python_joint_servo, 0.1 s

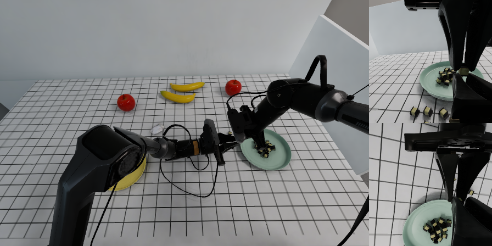R joints 20 97 -72 10 56 -85, 334 -139 123, 10 21 -97, 98 17 14, 12. L joints -36 131 -66 50 -64 -13, 336 -130 95, 17 -98 -4, -98 -16 -14, 12. Camera 28 33 583, 63 2 -78, 0 -100 -3
right.servo_j([0.344, 1.694, -1.255, 0.166, 0.982, -1.487])
right.gripper.move(0.012)
left.servo_j([-0.632, 2.289, -1.159, 0.866, -1.124, -0.227])
left.gripper.move(0.012)

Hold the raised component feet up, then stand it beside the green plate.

right.gripper.move(0.030)
left.gripper.move(0.000)
